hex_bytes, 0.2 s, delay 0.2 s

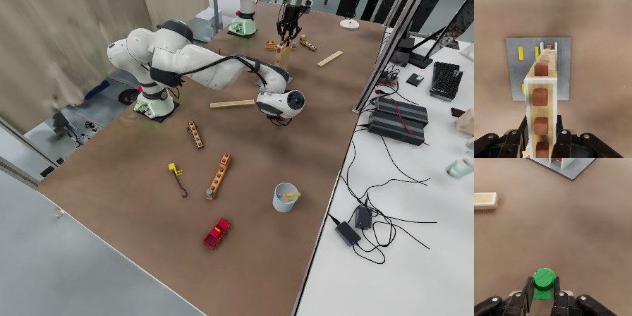R 202 805 826, -1 81 59, 100 -3 6, 28. L 254 596 1186, -10 98 -15, 83 0 -56, 32. Camera 850, -1 82 58, 100 1 0

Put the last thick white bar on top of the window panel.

7D17F3832803838818FF8800800800800800800FFF
